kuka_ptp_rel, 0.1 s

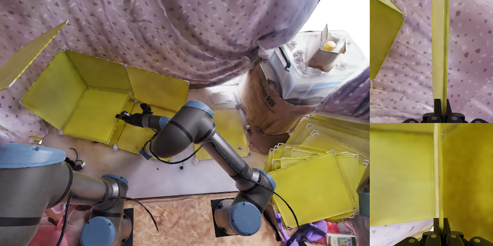R joints -44 -153 -95 52 113 84, 569 282 142, 35 90 -27, -9 -25 -96, 5. L joints -11 -97 -89 -175 13 61, 457 575 568, 93 -36 0, 18 46 87, 5. Camera 64 -7 1098, 41 -8 -91, -9 -99 5

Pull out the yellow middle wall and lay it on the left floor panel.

R: PTP_REL {A1 0.03, A2 -0.53, A3 0.37, A4 -0.19, A5 -0.19, A6 -0.12}
R: GRIP(17.6)
L: GRIP(0.0)
